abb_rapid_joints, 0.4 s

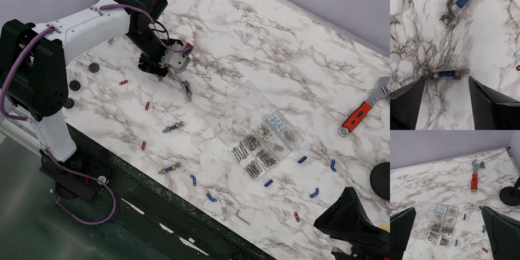R joints 34 45 73 -40 36 17, 238 -249 402, 98 -4 -17, -6 -98 -17, 87. L joints -2 116 83 -54 30 85, 381 244 40, 3 -50 -87, -100 -6 -1, 57. Camera 149 -12 770, 15 10 -98, 52 -85 -1
T_ROB_R: MoveAbsJ [34.2,45.2,72.5,-40.0,35.5,17.4], vmax, fine, tool0;
T_ROB_R: g_MoveTo 87.0;
T_ROB_L: MoveAbsJ [-1.7,116.4,83.1,-54.5,30.1,85.1], vmax, fine, tool0;
T_ROB_L: g_MoveTo 57.4;

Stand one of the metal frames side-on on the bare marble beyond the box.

T_ROB_L: MoveAbsJ [-1.6,116.9,82.6,-53.1,30.0,83.5], vmax, fine, tool0;
T_ROB_L: g_MoveTo 58.3;
